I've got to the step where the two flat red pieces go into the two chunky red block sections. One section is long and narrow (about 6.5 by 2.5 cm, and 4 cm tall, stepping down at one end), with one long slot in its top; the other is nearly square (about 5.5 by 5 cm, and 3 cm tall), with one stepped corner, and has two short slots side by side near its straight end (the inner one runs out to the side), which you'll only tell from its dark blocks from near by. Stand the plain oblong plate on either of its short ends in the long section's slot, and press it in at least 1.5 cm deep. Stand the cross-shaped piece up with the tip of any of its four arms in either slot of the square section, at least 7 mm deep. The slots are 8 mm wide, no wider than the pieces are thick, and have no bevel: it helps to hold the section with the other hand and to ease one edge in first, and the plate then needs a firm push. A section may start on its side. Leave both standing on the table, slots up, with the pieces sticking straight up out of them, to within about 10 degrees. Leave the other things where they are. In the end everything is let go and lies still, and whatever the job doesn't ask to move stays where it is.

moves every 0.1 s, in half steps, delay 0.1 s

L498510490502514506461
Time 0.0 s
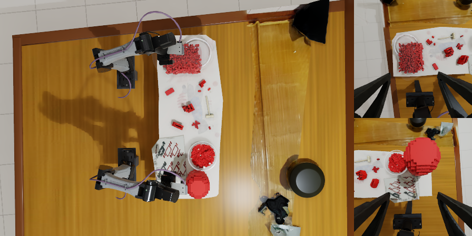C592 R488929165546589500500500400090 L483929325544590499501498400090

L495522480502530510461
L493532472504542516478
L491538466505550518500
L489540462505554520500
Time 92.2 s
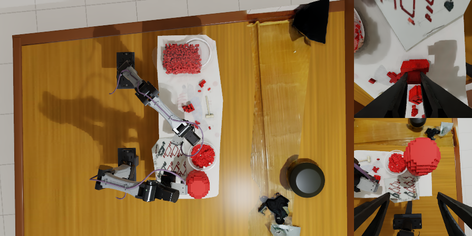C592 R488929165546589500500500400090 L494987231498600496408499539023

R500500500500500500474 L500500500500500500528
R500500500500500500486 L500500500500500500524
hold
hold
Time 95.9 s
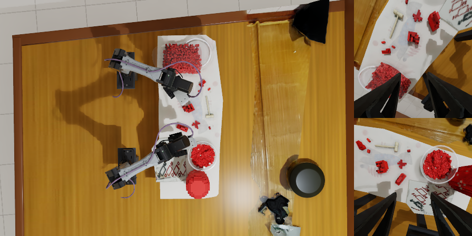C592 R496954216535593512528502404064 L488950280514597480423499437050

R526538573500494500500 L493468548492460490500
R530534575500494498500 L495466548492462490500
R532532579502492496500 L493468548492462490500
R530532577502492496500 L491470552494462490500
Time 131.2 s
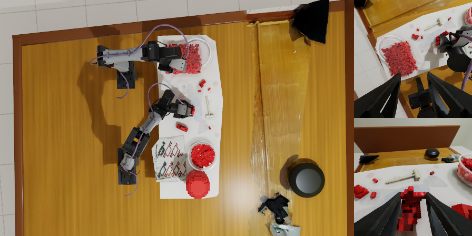C592 R509984255589542486485499401047 L485936311536593487471498404050

R494516494496498506490
R492524494494496504490
R490532492490494502490
R486546490486492500490
R482558489482492501490
R478564487480490503490
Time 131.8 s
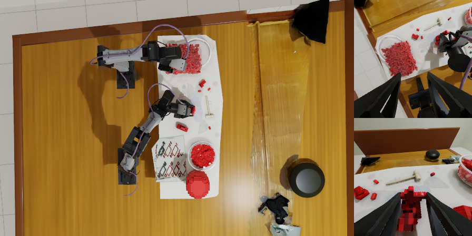C592 R509984255591539486485500401047 L485936311536593487471498404050

R474572485476488507490
R472574485474488509490
R472578483472488511490
R470582483472488513490
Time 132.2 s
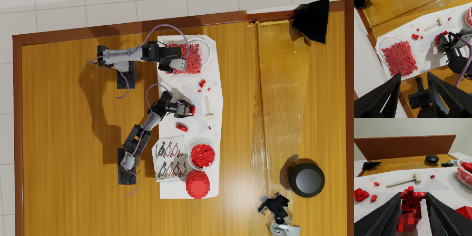C592 R509984255594531486485500401047 L485936311536593487471498404050

R470586483470486517490
R469590481471486519490
R469592481469486521490
R467596479467486523490
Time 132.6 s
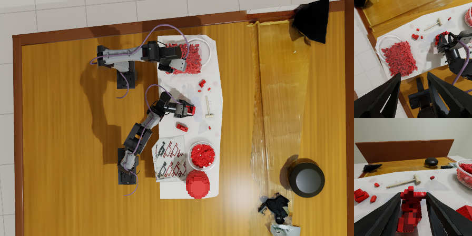C592 R509985255596526486485500401047 L485936311536593487471498404050

R467600479465486523490
R465600479465486521490
R465600479463484519490
R467600479463484519490
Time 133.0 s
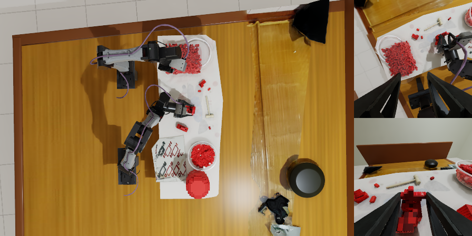C592 R508985255597521485485501401047 L485936311536593487471498404050

R469598479460486517490
R469598481461486521490
R469600479461486525490
R469600479461486527490
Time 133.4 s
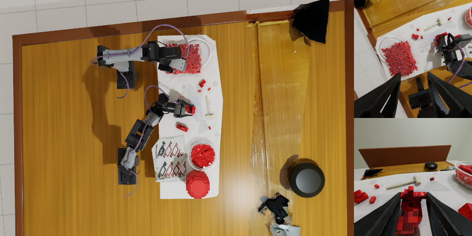C592 R508986255597517485485501401047 L485936311536593487471498404050

R469600479461486529490
R469600479461486529490
R469600479461486529490
R469600479461486529490
